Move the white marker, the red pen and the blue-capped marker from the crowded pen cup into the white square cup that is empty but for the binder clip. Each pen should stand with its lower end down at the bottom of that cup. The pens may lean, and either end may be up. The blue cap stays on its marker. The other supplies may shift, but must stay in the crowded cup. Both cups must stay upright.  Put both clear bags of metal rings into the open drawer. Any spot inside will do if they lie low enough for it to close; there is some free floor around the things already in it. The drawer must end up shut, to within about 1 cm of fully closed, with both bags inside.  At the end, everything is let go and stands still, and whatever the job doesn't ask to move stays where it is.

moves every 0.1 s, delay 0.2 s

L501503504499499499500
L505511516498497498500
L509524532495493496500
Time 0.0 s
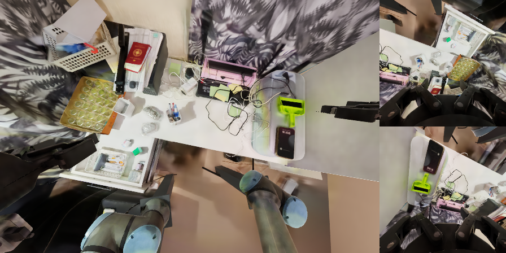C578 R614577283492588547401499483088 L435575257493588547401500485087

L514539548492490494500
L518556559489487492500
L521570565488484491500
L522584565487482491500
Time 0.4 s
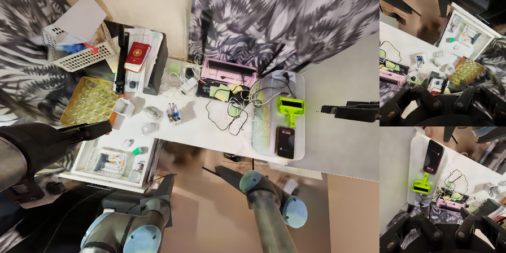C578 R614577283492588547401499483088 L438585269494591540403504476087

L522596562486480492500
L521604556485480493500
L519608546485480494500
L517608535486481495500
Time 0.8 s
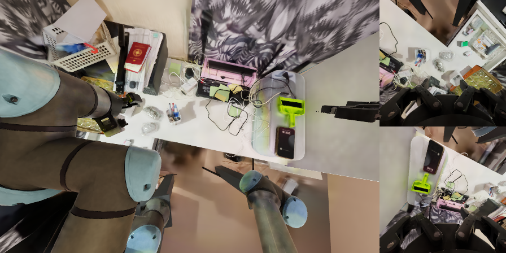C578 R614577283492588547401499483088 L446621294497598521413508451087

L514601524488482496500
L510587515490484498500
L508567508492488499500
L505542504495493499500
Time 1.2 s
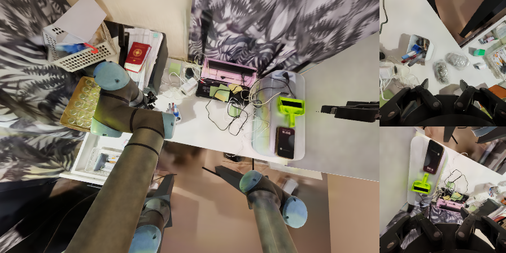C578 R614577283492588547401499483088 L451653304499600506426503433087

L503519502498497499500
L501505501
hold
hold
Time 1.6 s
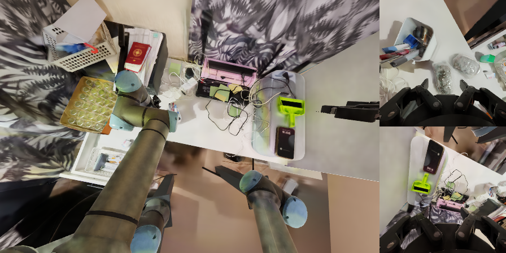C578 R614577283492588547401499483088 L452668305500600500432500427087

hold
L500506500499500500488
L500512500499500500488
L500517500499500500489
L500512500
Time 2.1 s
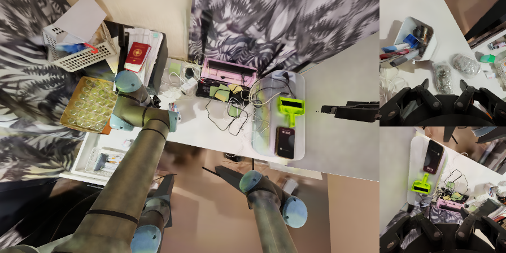C578 R614577283492588547401499483088 L452669305500600500432500427081

L500513499
L500514499
L500517499
L500517499
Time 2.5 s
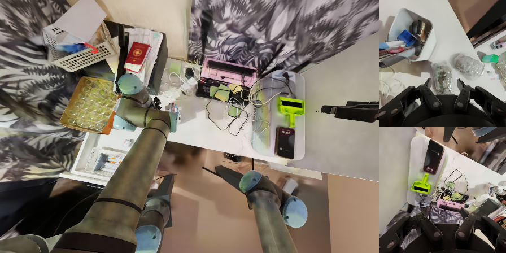C578 R614577283492588547401499483088 L452674306500600500432500427075

L500517500
L500512500
L500506500500500500460
L500501499500500500460
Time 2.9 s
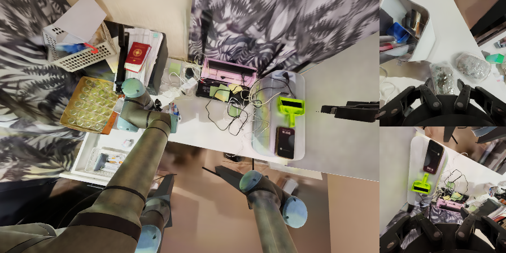C578 R614577283492588547401499483088 L452679306500600500432500427075

L500501499500500500460
L500500499500500500460
L500500499500500500460
L500500499500500500460
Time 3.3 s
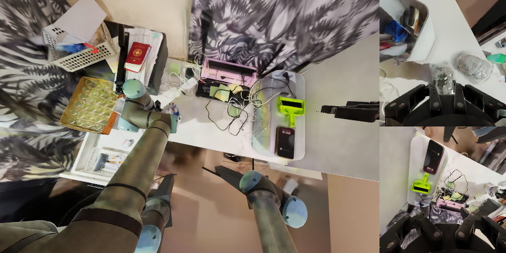C578 R614577283492588547401499483088 L452680306500600500432500427042

L500500499500500500460
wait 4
L500494499
L501488500
L501483501
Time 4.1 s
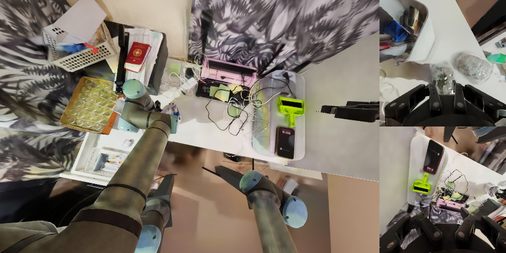C578 R614577283492588547401499483088 L452680305500600500432500427042

L501482503
L501482502
L501481502
L501481502
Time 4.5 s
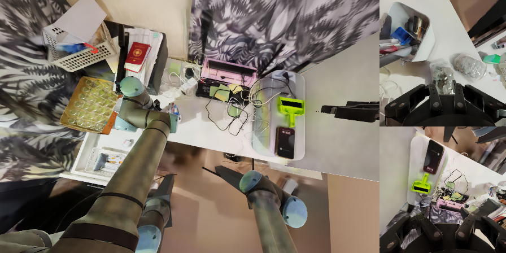C578 R614577283492588547401499483088 L452675305500600499432499427042

L501481502
L501487502
L501493502
L501498502
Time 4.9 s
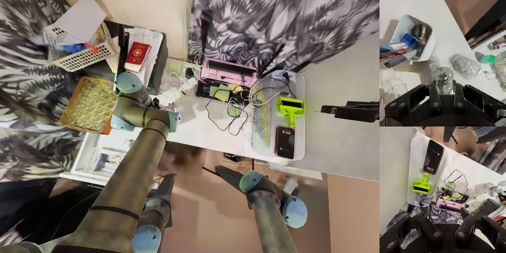C578 R614577283492588547401499483088 L452669305500600499432499427042

L501498503
L501498502
hold
hold
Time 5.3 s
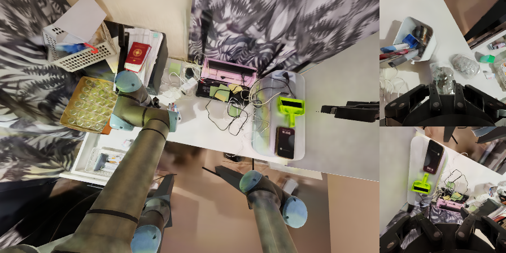C578 R614577283492588547401499483088 L452668305500600500432500427042

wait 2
L492499493500501500490
L471497473500503500490
L444494445500505500490
L426494417500507500490
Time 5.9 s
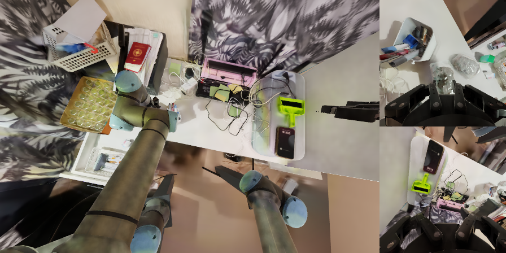C578 R614577283492588547401499483088 L450668303500600500431500428042

L422497398500508500490
L430502388500509500490
L444506392500508500490
L462508408501507500490
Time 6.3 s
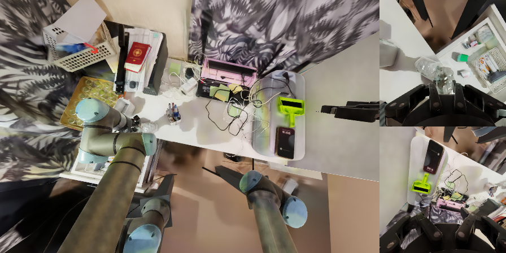C578 R614577283492588547401499483088 L427666274500600499425500434042

L479507439501504500490
L491503472
L498501494
hold
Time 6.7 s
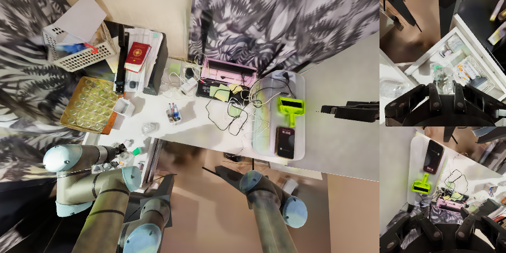C578 R614577283492588547401499483088 L414669244500600500420500440042

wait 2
L493505498
L474518493500502500490
L451535483499503500490
L436549470499504500490
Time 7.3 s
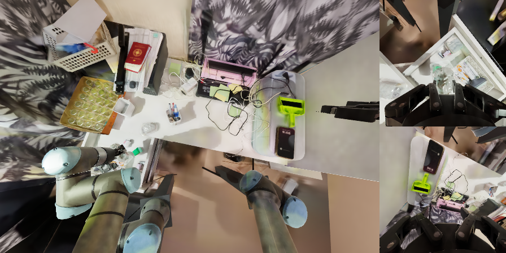C578 R614577283492588547401499483088 L412670243500600501420500440042

L434554460499503500490
L443548457500503500490
L462534466
L483516482
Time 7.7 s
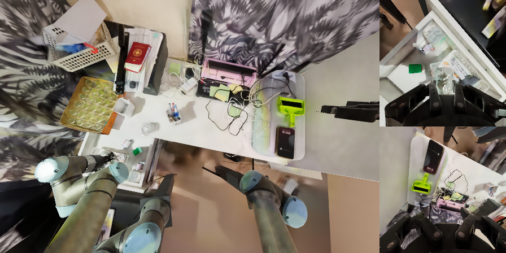C578 R614577283492588547401499483088 L388688230500600500417500444042

L496505495
hold
hold
hold
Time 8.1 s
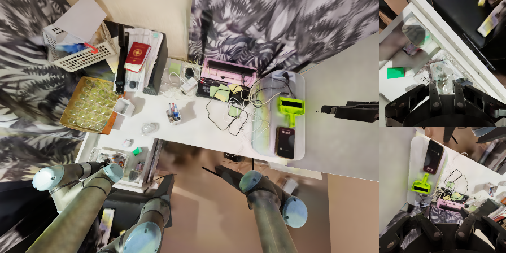C578 R614577283492588547401499483088 L384692226500600500417500445042

L500506500
L500512500
L500517499500501500490
L501517499
L501517499
L500516500
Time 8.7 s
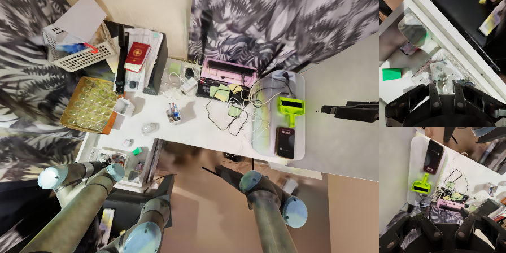C578 R614577283492588547401499483088 L384696226500600500416500445041

L500515500
L500511500
L500506500500500500517
L500502501500500500517
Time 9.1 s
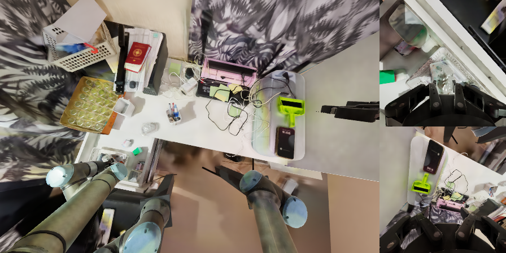C578 R614577283492588547401499483088 L384703225500600500416500445041

L500500501500500500517
L500500501501500500510
hold
hold
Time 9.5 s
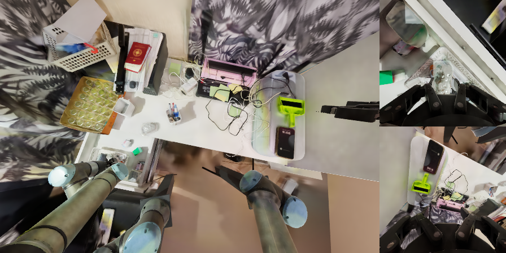C578 R614577283492588547401499483088 L384703225500600500416500445058

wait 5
L500494500
L500488500
L500482500
L500482500
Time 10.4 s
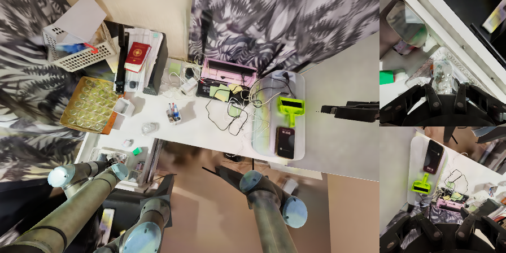C578 R614577283492588547401499483088 L384702225500600500416500445058

L499482501
L499483501
L499482501
L499488501
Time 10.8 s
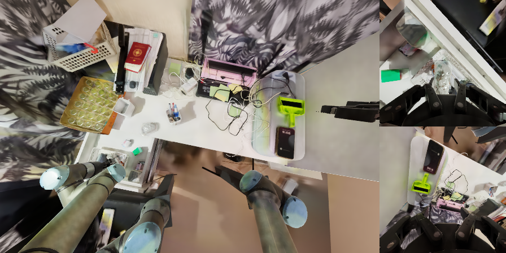C578 R614577283492588547401499483088 L385696225500600500416500445058

L499494501
hold
hold
hold
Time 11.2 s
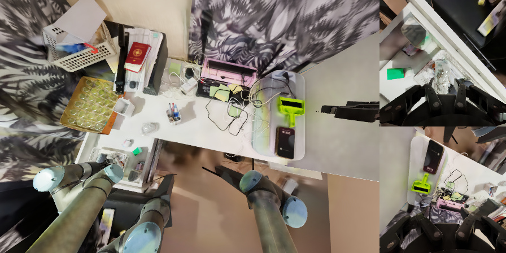C578 R614577283492588547401499483088 L384693225500600500416500445058

L501499502500502500500
L506497508501507499500
L513494515502515498500
L521490524503522497500
L527487529504529496500
L533484533506533495500
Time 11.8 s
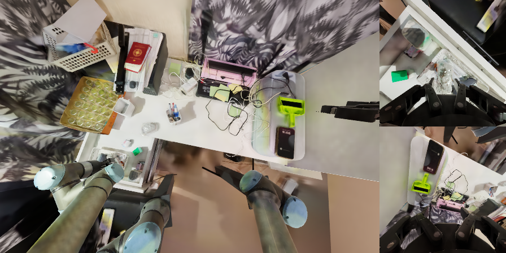C578 R614577283492588547401499483088 L387692228502600502411502455058

L538482534507537495500
L543481535508539495500
L546480534508541496500
L547479531509541496500
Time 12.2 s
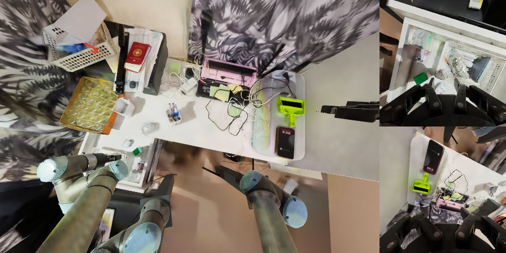C578 R614577283492588547401499483088 L399686240509599507401509496058

L546479527509539496500
L543480524509536496500
L540482520508532496500
L534484515507527497500
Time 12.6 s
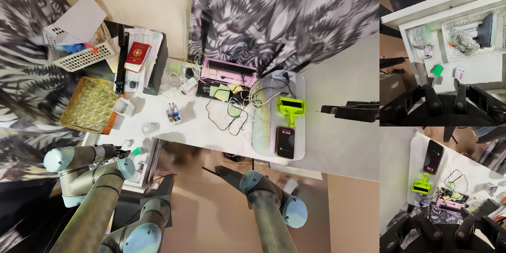C578 R614577283492588547401499483088 L417678252520597511414512550058

L526487511506521498500
L516491507504513499500
L508496504502506499500
L503498501
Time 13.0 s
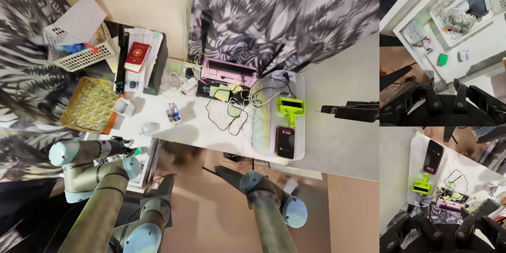C578 R614577283492588547401499483088 L427674256526596512432509573058

hold
hold
hold
L505497508501504500500
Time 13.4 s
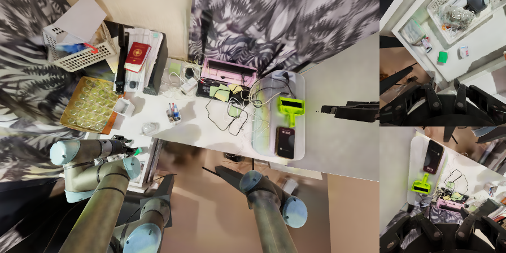C578 R614577283492588547401499483088 L428674256526596511433510574058

L516493527504513499500
L532487550507525497500
L544485562509532496500
L546485559509532496500
L535490541507523497500
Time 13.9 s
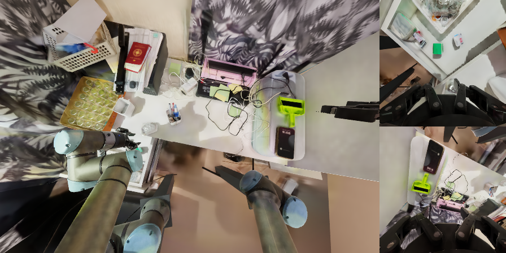C578 R614577283492588547401499483088 L437670271532594511454505589058

L518495520504511499500
L505499505
hold
hold
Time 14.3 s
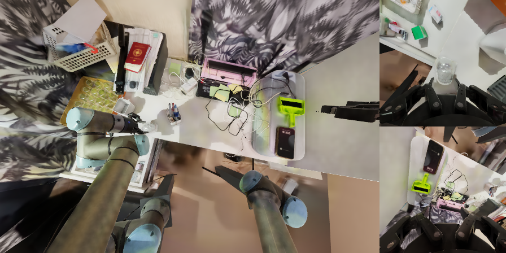C578 R614577283492588547401499483088 L445667281536593511472500596058

hold
L501506500499505500518
L501512501499509499518
L502517503499513499517
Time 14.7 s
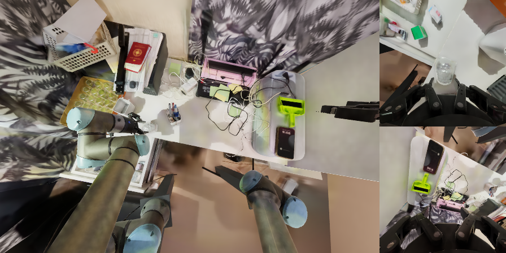C578 R614577283492588547401499483088 L445667281536593510473500596059

L501513502500509499500
L501512501500504500500
L502513500
L503517500
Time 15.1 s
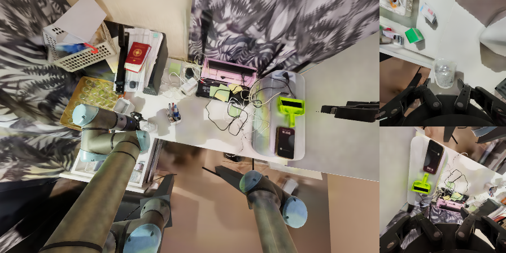C578 R614577283492588547401499483088 L446672282537593506485500599076

L504518500
L504518500
L503512499
L501506499500500500460
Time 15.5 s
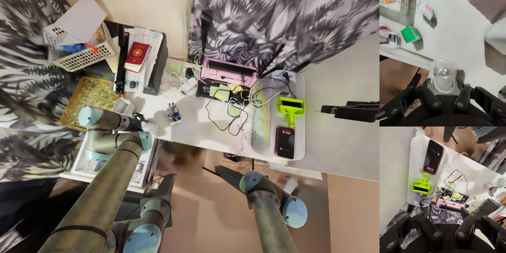C578 R614577283492588547401499483088 L447678282537593506484500599076

L500502499500500500460
L500501500500500500460
L500501500499500500460
L500501499499500500460
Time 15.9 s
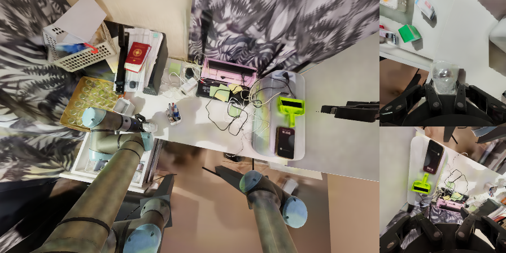C578 R614577283492588547401499483088 L447679282537593506484500599044

L500501499500500500460
L500501499500500500460
hold
hold
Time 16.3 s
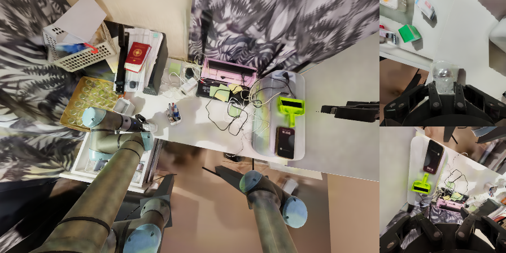C578 R614577283492588547401499483088 L447679282537593506484500599044

hold
hold
L499494501
L498488500
L497483500
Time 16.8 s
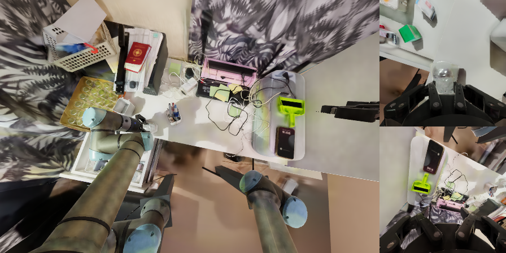C578 R614577283492588547401499483088 L447679282537593505484501599044

L496482501501500500460
L497487502501500500460
L497487502501500500460
L498486501
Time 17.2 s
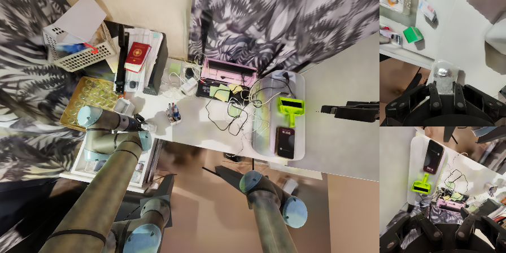C578 R614577283492588547401499483088 L446674282537593505484501599040

L497481501
L497481501
L497486501
L498493501
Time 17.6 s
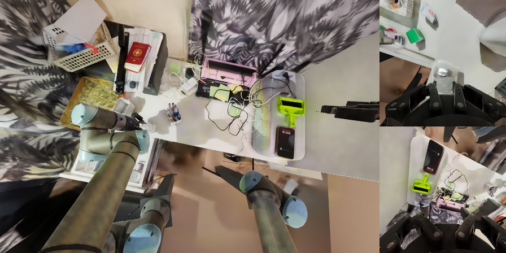C578 R614577283492588547401499483088 L445669282537593505484501599040

L499498501
L500498501
L500498501
L500498501
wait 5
L487505491500495500490
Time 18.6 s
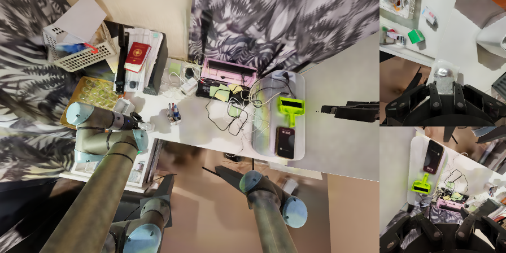C578 R614577283492588547401499483088 L445667282537593506484500599040

L456516466500482501490
L425530429499467501490
L414535401499457502490
L429532397499458501490
L456521422499469501490
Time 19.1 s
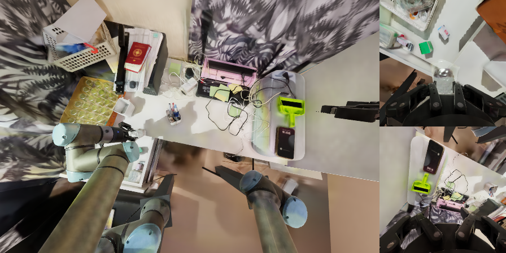C578 R614577283492588547401499483088 L423675262533593517453500588040

L482510461499485500490
L496503489500496500490
hold
hold
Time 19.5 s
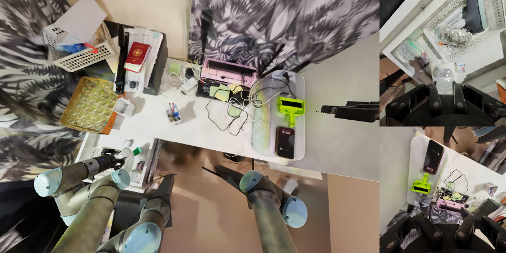C578 R614577283492588547401499483088 L413680242526593525431500573040

L501501498
L501501498
hold
hold
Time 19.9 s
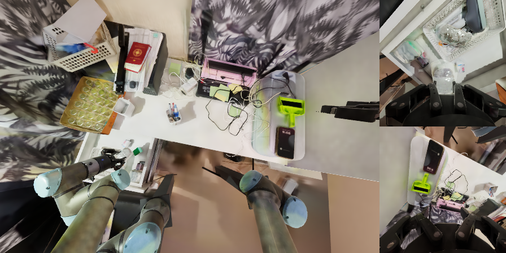C578 R614577283492588547401499483088 L413680242526593525431500573040

L487503506500495500490
L454509519500482500490
L411520531500466500490
L381530530501456500490
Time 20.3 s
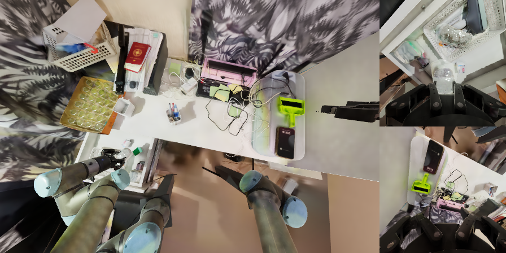C578 R614577283492588547401499483088 L408682244524593527426500568040

L381536517501457499490
L412529505501469499490
L458516500500485500490
L489504500500496501490
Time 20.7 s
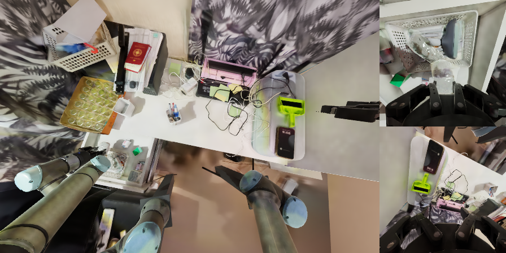C578 R614577283492588547401499483088 L368693251509593536403500523040

hold
hold
hold
L501500507
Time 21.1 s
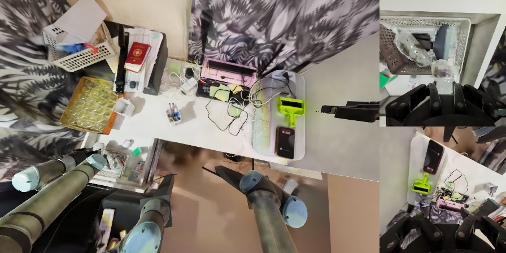C578 R614577283492588547401499483088 L365694251507593536402500520040

L502501513
L503502517
L503503517501501499490
L503503516
L503503516
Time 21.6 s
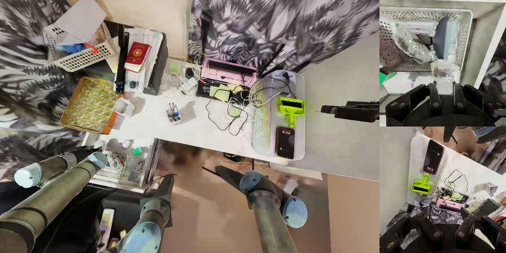C578 R614577283492588547401499483088 L366694255507593536402500520040

L503503516
L503503517
L503503517
L503503516
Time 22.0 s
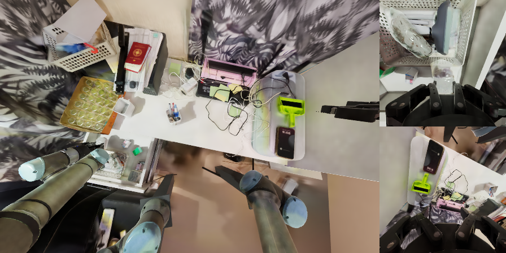C578 R614577283492588547401499483088 L367695260508592537402500521040

L502504515
L502505514
L502509510
L501512507
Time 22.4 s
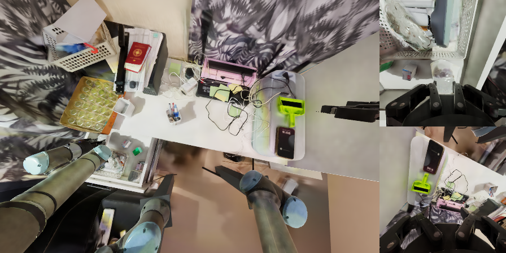C578 R614577283492588547401499483088 L368696266508592537402500521040

L501515503
L500516502
L500517501
L500518501
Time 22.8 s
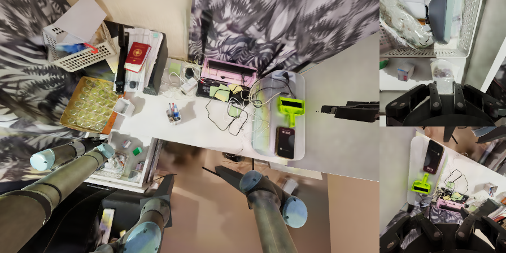C578 R614577283492588547401499483088 L369701268508592537402500521040

L500517501
L500517501
L499517501
L499513501
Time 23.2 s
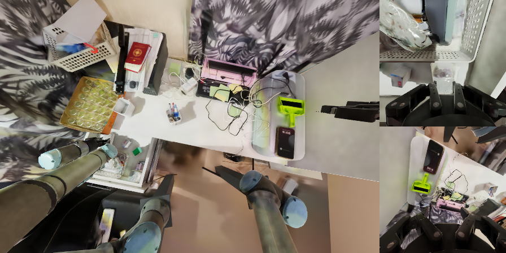C578 R614577283492588547401499483088 L369707268508592537402500521040

L500507501500500500519
L500502500500500500518
L500500501500500500519
L500500500500500500511
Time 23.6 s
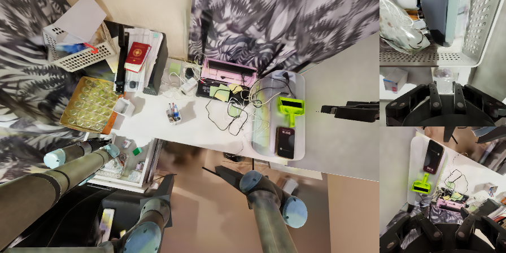C578 R614577283492588547401499483088 L369711268508592537402500521043

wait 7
L499495498
L499489497
L498484495
L499483494
